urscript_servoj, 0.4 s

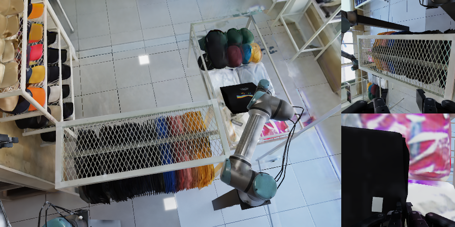R joints 52 -2 57 -137 -96 -130, 627 -840 193, -18 -1 -98, -98 -5 18, 10. L joints 107 -104 94 -75 -130 17, 360 550 1045, 13 -64 -76, 1 76 -64, 49. Camera -63 -19 2039, 39 -8 -92, -20 -98 0
servoj([0.9112, -0.0394, 0.9985, -2.3973, -1.6823, -2.2724]) # right
rq_move(227) # right
servoj([1.8756, -1.8157, 1.6424, -1.3131, -2.2768, 0.2895]) # left
rq_move(112) # left

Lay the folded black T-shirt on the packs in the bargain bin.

servoj([0.8684, -0.0319, 1.1981, -2.6054, -1.6882, -2.3155]) # right
rq_move(255) # right
rq_move(110) # left
